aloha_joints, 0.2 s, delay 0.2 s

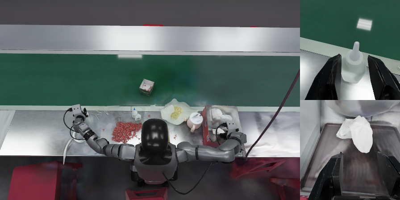R joints -55 -122 94 10 88 19 42, 150 -425 117, 38 3 -93, 6 -100 -1, 44. L joints -24 60 35 41 -16 34 -36, 311 484 93, 84 22 -49, 26 -96 2, 33. Camera -183 35 1167, 47 0 -88, 2 -100 1
[-0.424, 1.049, 0.607, 0.709, -0.282, 0.587, -0.623, 0.42, -0.960, -2.130, 1.647, 0.179, 1.532, 0.331, 0.740, 0.56]

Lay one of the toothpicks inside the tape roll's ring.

[-0.162, 0.883, 0.818, 0.096, -0.387, 1.003, -0.393, 0.45, -1.031, -2.156, 1.722, 0.347, 1.512, -0.021, 1.056, 0.56]
